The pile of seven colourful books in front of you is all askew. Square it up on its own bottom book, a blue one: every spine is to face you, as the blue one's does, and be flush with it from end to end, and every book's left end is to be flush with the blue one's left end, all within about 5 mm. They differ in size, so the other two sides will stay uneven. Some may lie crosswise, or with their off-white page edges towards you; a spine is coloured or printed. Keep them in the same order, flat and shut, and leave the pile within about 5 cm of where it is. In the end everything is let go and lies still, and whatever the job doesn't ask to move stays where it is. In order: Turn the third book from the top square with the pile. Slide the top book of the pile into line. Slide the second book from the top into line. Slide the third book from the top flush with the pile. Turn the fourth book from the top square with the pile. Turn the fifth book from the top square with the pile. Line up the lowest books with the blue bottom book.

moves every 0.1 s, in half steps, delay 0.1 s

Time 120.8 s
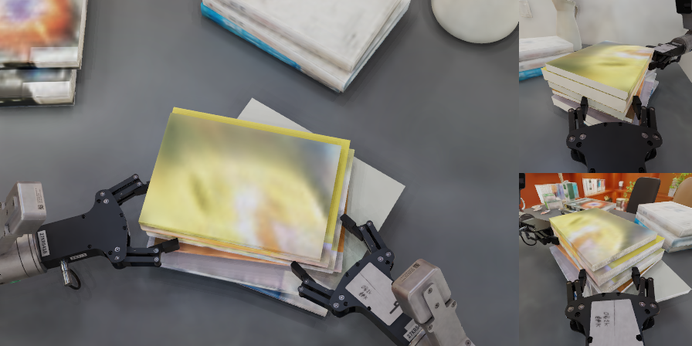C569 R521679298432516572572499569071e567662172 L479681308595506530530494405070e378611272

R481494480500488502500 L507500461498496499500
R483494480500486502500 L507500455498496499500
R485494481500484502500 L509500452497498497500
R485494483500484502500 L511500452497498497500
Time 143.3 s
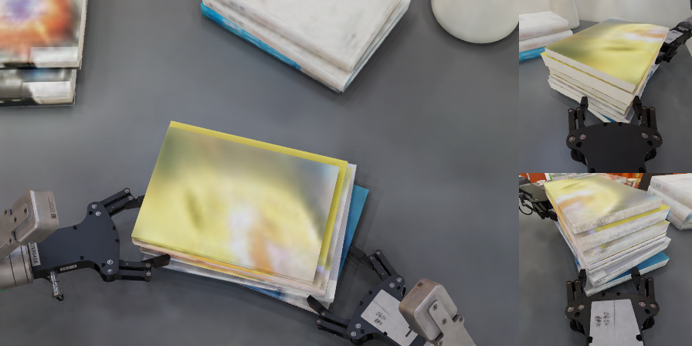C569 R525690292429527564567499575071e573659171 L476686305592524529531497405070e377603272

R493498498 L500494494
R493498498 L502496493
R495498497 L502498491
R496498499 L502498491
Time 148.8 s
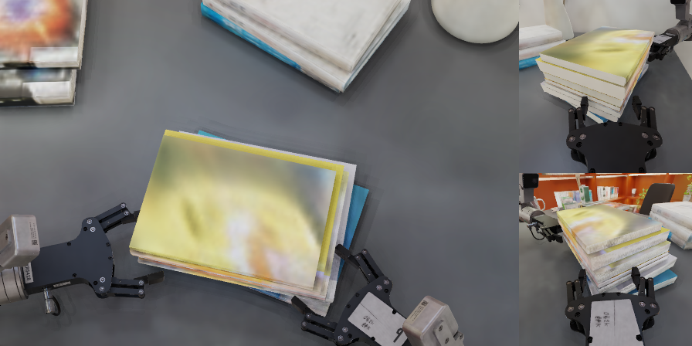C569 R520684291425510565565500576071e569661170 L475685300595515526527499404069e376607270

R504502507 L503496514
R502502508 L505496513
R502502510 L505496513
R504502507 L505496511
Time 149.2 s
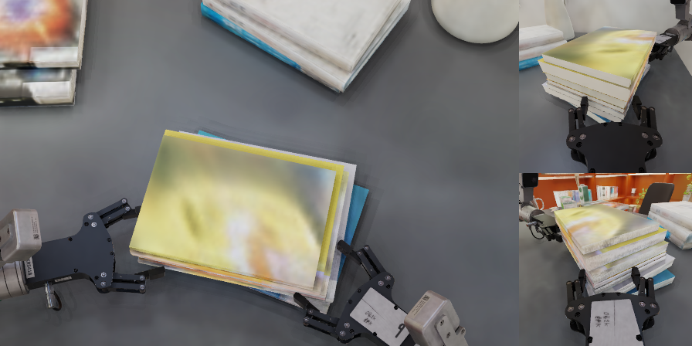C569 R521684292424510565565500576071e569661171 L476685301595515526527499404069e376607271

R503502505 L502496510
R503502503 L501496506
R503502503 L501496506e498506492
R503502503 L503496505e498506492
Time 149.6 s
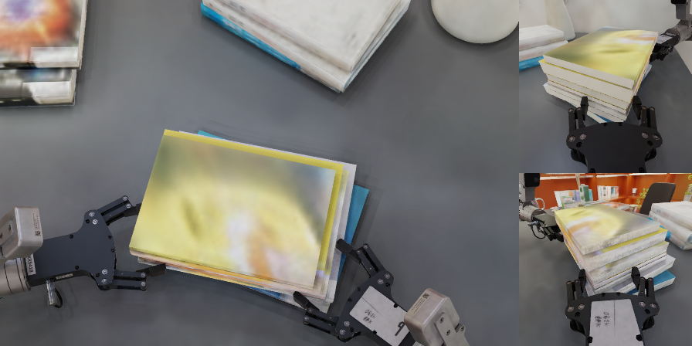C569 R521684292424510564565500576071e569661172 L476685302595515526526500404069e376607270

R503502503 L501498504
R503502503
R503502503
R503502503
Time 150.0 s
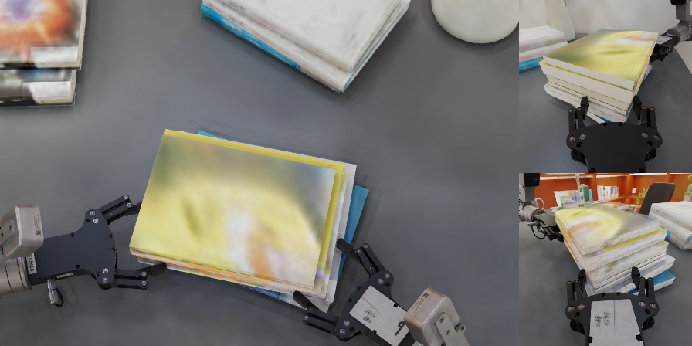C569 R521684292424510565565500576071e569662172 L476685302595514526527500404069e376608270

R504502501
R502502501
hold
R503502503 L500500502
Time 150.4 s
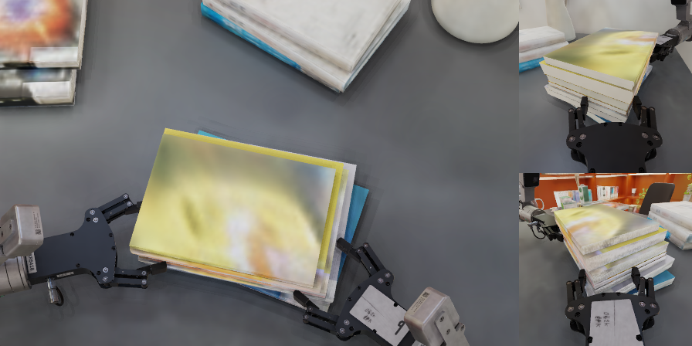C569 R521684292424510565565500576071e569662172 L476685302595514527527500404069e376608270

R503502503 L501500504
R503500503
R501500504 L501500504
R500500492 L494500493
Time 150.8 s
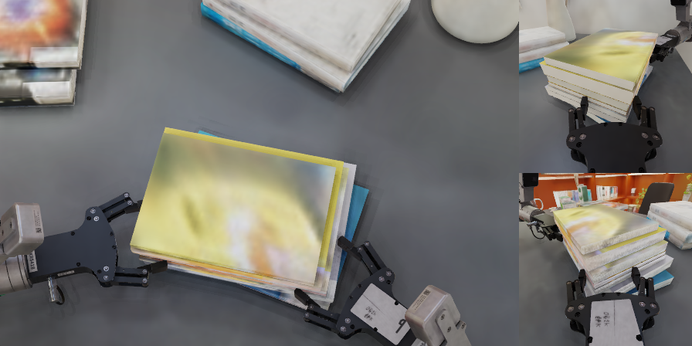C569 R521684293425510565565500576071e569662172 L476685303595514527527500404069e376608269

R499498480 L489498480
R498498476 L488502476
R505500480500498498500 L488506478
R512500483499498496500 L488506484497500505500
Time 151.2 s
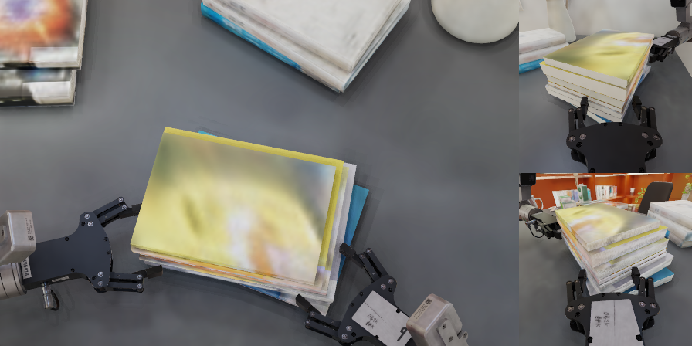C569 R522684291425511566566500575071e569661170 L475684301595513527527500404069e376606270

R514500482497498497500 L488506486495500505500
R509500485 L493506487
R501502489497498495500 L496508491496502507500
R498504492494498491500 L498510490494500510500
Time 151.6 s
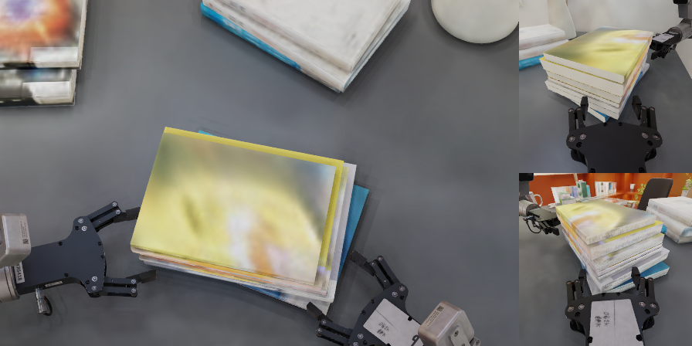C569 R525685289426514565566500575071e571659168 L473685300595516528528499404069e376604271

R497506495494498491500 L498512492493500512500
R497508495494498491500 L498518490491500513500
R497510495494496491500 L498516492492502510500
R495508495494496493500 L498516492494502508500
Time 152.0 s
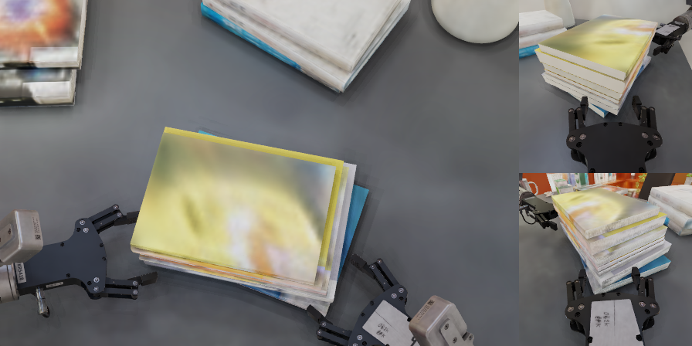C569 R525687288427522565566500575071e572658168 L473687299593525527529497404069e377601273

R495506497497498495500 L499512494496500507500
R495506497 L499510496
R497506495500498498500 L499510496
R497506495 L499512496499502502500
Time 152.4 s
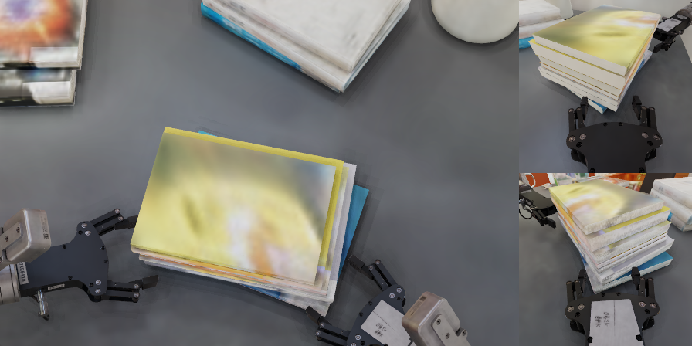C569 R525689288427526564566499575071e573658168 L473689299592529527530495405069e377600273

R496504499 L501508498
R494502501 L505502503
R493500506 L507502504
R491500506 L507502504
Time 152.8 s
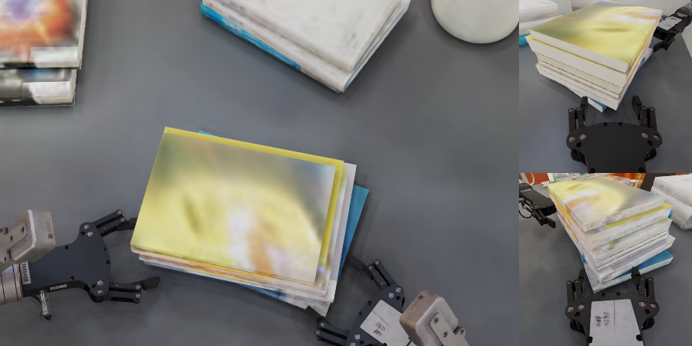C569 R525690289428526564566499575071e573658169 L473691299592530526529495404069e377601272

R493500504 L507502504
R493498504 L505502505
R493498504 L505502505
R491498506 L507502504
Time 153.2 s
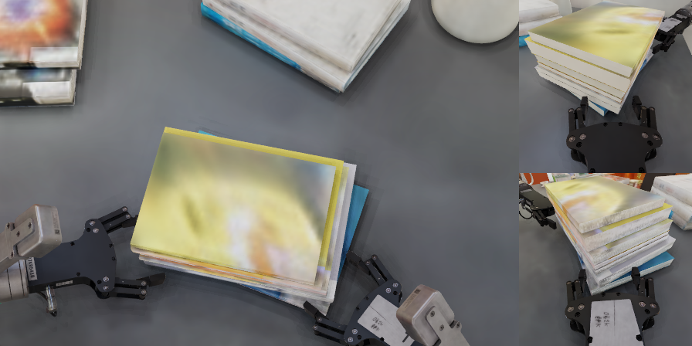C569 R524690290428526564566499575071e573659170 L475691300592530526529495404069e376603272

R491500506 L507502504
R494498501 L504502501
R496498499
R495498497
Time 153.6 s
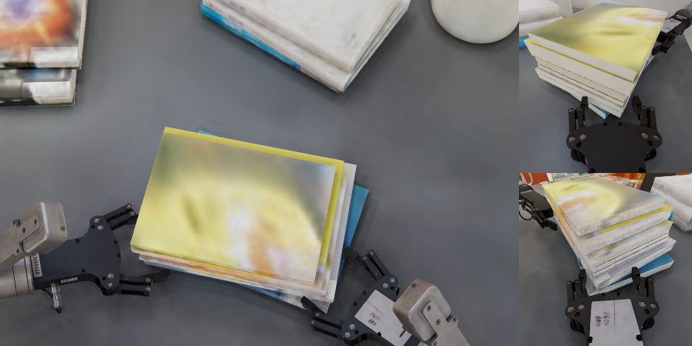C569 R524690292428526564566499575071e572660171 L476691301592530526529495404069e376604271

R495498497
R495498497
R495498497
R498498499
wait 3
R496500501 L504500499
R493500504 L508500498
R493500504 L512498499
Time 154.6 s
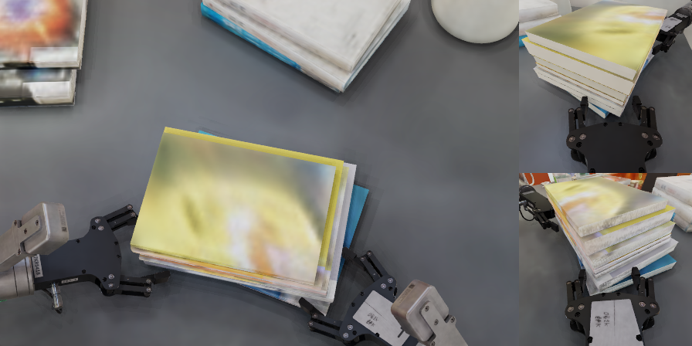C569 R523690291427526563565499576071e572660171 L476691301592530526529495404069e376604271

R493500504 L513496501
R483496498 L515492492
R473492490 L517488485
R466492478499500502500 L518488483500506498500
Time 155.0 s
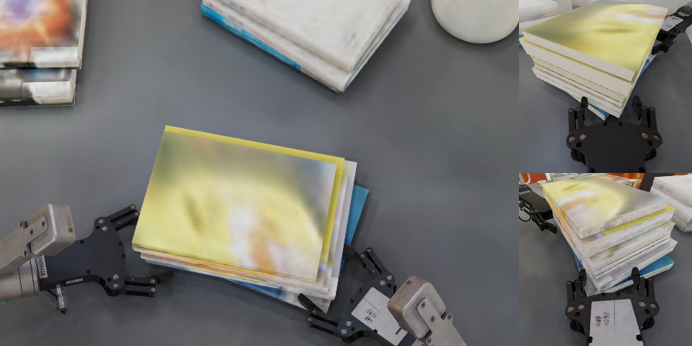C569 R523690292429527565567498574072e572660171 L477692301591531527530496405070e376604271

R461492469499500504500 L518486481499510496500
R460492463499502504500 L516486483499516496500
R457492461499506504500 L515486486499522496500
R455492462500506506500 L516486490499524496500
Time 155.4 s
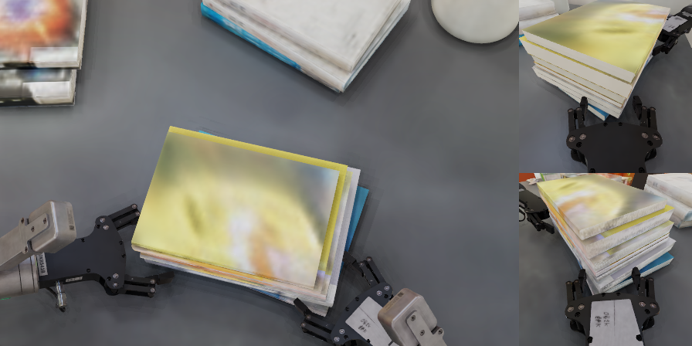C569 R522690290435529570573497569072e569658166 L477692301592532523526495404070e376604271

R455492462500506508500 L516486492499522496500
R457492468500502506500 L516486492501516496500
R456492472498500507500 L518486489501512496500
R500500500500500500500 L500500500500500500500
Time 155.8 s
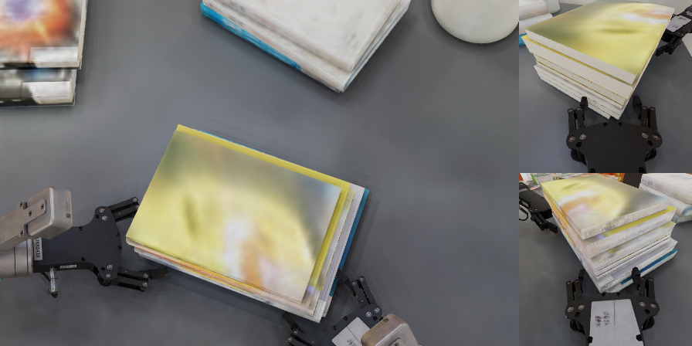C569 R519690286441528575578498562072e565656159 L476692302593533515518495402070e377604272

R500500500500500500500 L500500500500500500500
R500500498 L500498484
L502500485
L503500487
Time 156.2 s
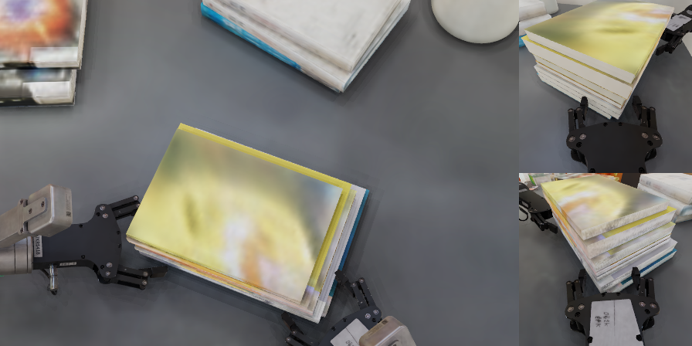C569 R519690286441528576579498562071e564656158 L476692303593533515517496402070e377604272

L503500487
L503500487
R501500498 L501498487499502502500
R505500497496500501500 L501498489497502505500
R507500496 L500498490495502505500
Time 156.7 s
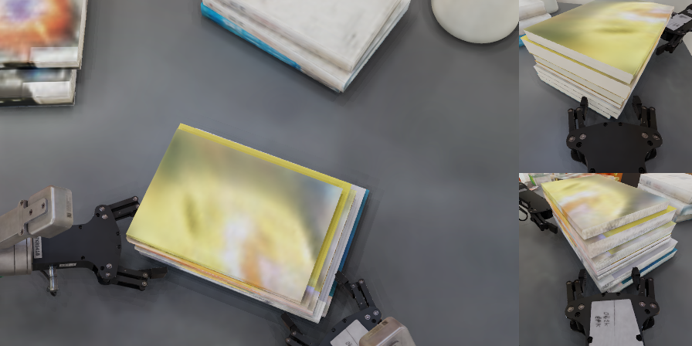C569 R519690285441528576579498562071e564655158 L476692302593534515518496402070e377603272

R508500498498502500500 L500498492497502505500
R507502502 L505500497
R506504507 L508502500
R504502507 L509500502
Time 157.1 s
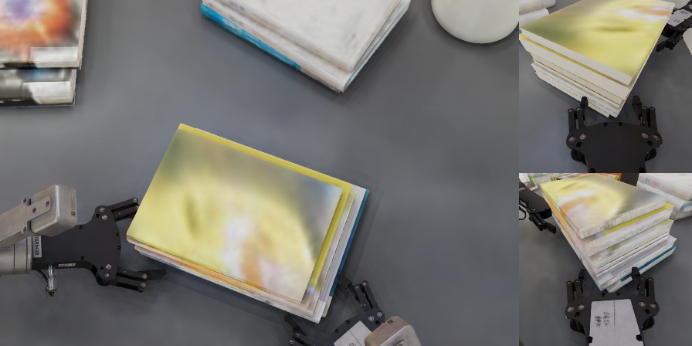C569 R520690285441529576579500561071e564655158 L476692302592537514517495402070e377601273

R500500500 L500500500
R500500500 L500500500
hold
hold
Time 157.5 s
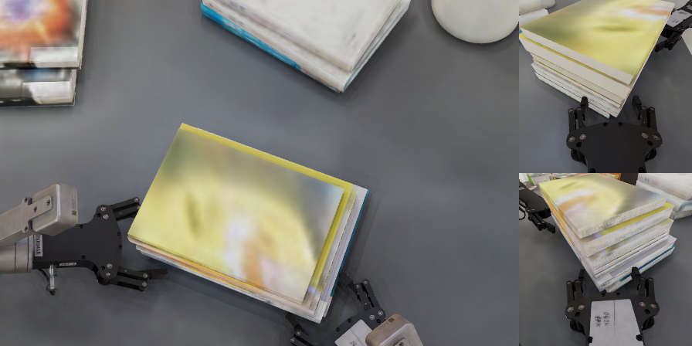C569 R520690286442529576579500561071e564655158 L476692302592537514517495402069e377602273

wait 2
L498500500
R502500500 L499498502500504498500
R501498498 L497498505500506494500
L499496511502506493500
L499496511502504493500
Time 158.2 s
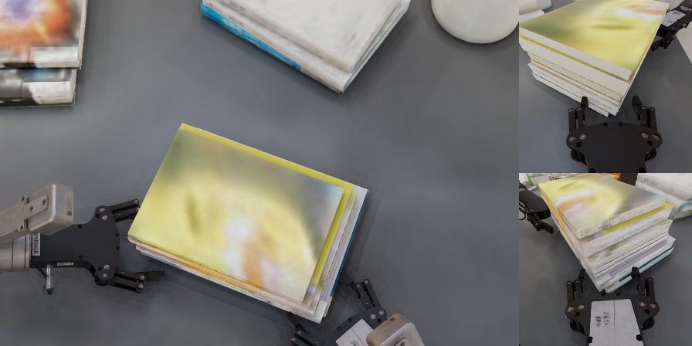C569 R521690286442529576579500561071e564655158 L475692301593535510513494401069e377603272

R501498498 L499494513502504493500
R502500500 L502496510
R502502501 L505496513
R503502505 L507498511
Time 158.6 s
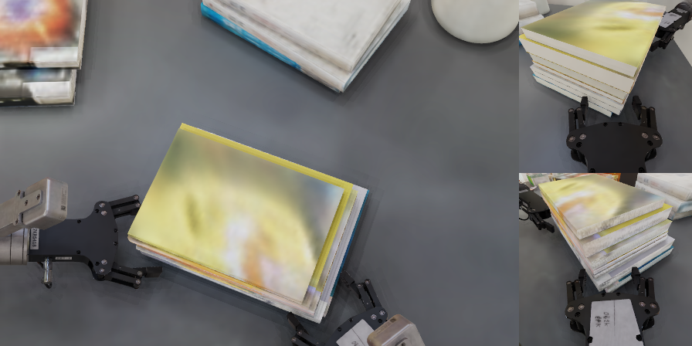C569 R521690286442529576579500561071e565655158 L475692303594532508510494401069e377606271

R504502507 L507498511
R504500507 L507496511
R504498507 L505496513
R504498509 L503496514
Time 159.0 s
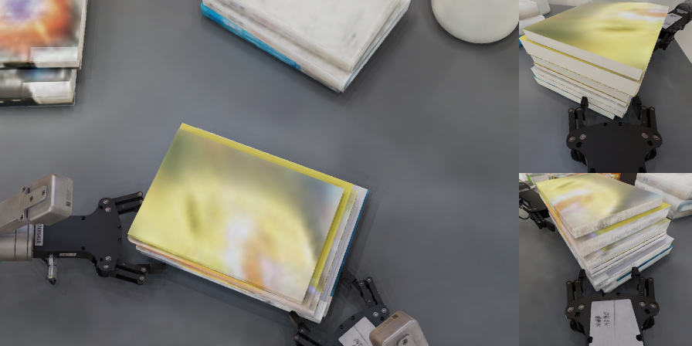C569 R521691286441529576579500561071e565656159 L476692304594532508510494401069e377607271

R505498513 L503496512
R508498515 L503496512
R510498514 L505496513
R510498514 L505496513
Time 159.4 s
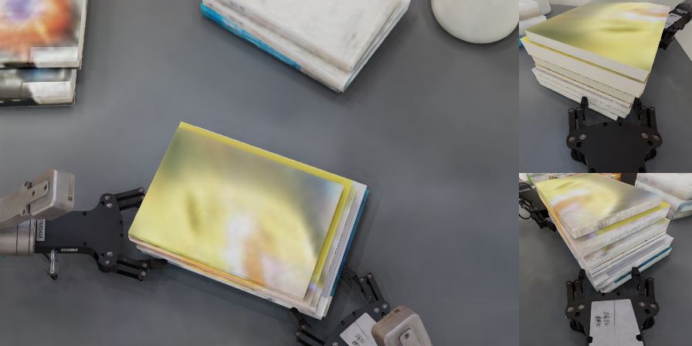C569 R522691288441529575579500562071e565656160 L477692305594532508510494401069e377608271

R508498515502500500500 L506496515
R507498511 L505496513
R507498511 L505494511
R507498511 L505494511502496500500
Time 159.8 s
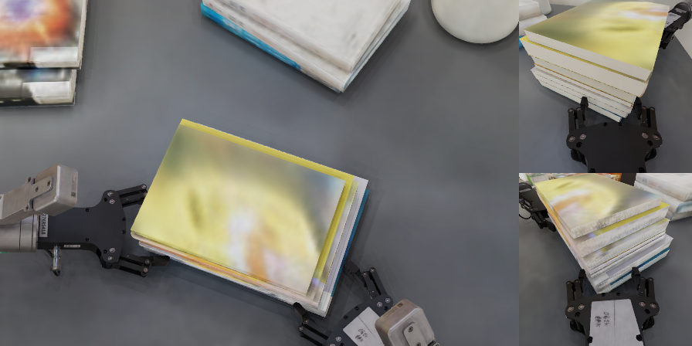C569 R523691289440529575578500562071e566657161 L477692306594532508510494401070e377609270

R506498509 L505494511
R503498505 L502494508
R503498503 L502494508
R503498505 L502494508
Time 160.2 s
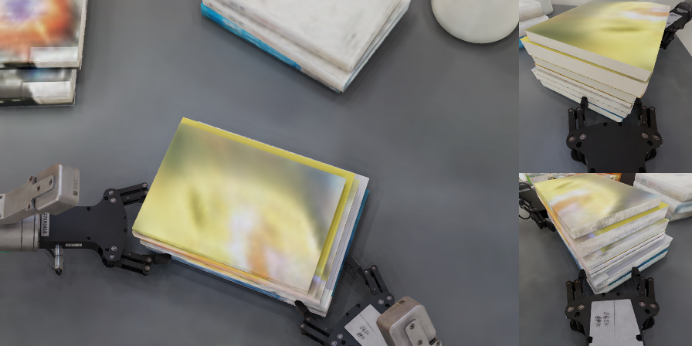C569 R523691290441529575578500562071e566657162 L477692307594532509511495401070e377609270

R503498505 L502496508
R503498503 L501496506
R503498503 L501496506
L501496506
L501496504
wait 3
R499500496 L499502496
R499502494 L498504490499500502500
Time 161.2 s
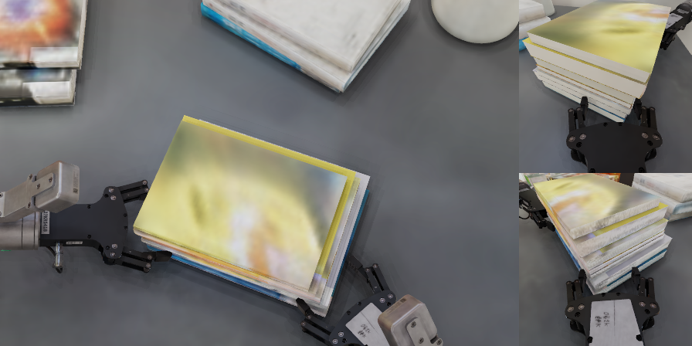C569 R524690290441529575579499562071e566658162 L478692307594532509512495401070e377609271

R502498485 L488500486500502498500
R507494480500496502500 L482494484499504494500
R504494483 L483498484499504494500
R507494478502498501500 L479502481499504494500
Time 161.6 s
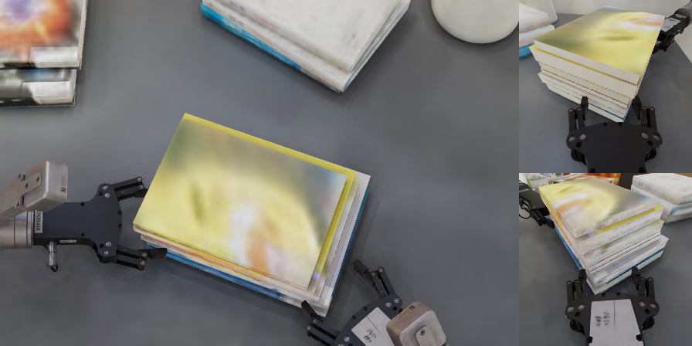C569 R525689289441527576579499562071e566656160 L476689308596528510511496401069e377608271

R507488471503496503500 L473496476498506490500
R510488467501496504500 L471494474498508490500
R510484467503498503500 L471494476498508490500
R507486469 L473494476498508492500
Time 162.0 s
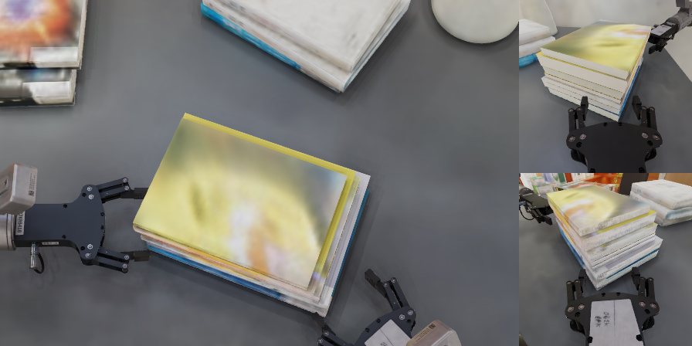C569 R528685284440523576578499562071e568653157 L472685306598519507507497400069e376607271

R503488472500498502500 L478496477496508493500
R499494482 L485504481495506497500
R495502489 L492510485
R494504493 L497510486
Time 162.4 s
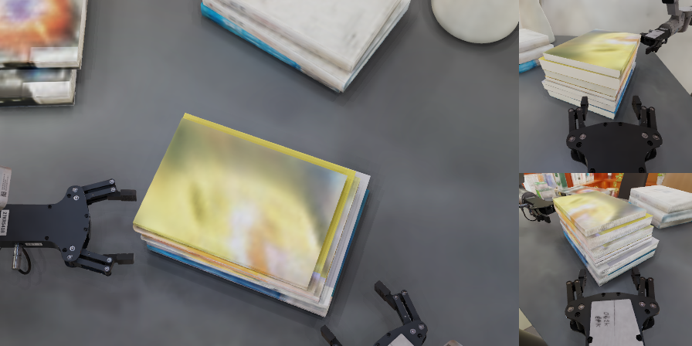C569 R530683281440522577578499562071e568650153 L469683304599513503504496400069e376607271

R494504493 L497510486
R494504493 L497510486
R494504493 L496510484
R495502495 L497508488
R497502497 L499506494
